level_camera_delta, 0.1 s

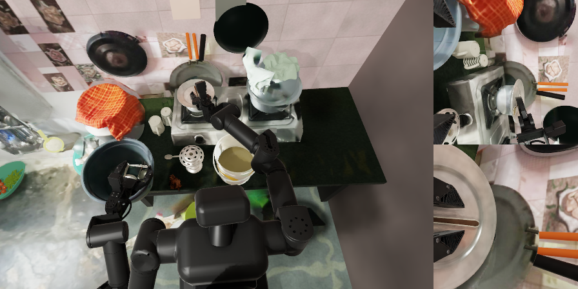R -122 1022 872, -33 44 83, 93 0 37, 33. L -356 982 449, 19 27 94, 98 1 -20, 108. Camera 1289, -2 88 48, 100 2 0

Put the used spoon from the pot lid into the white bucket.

R500500500500500500495
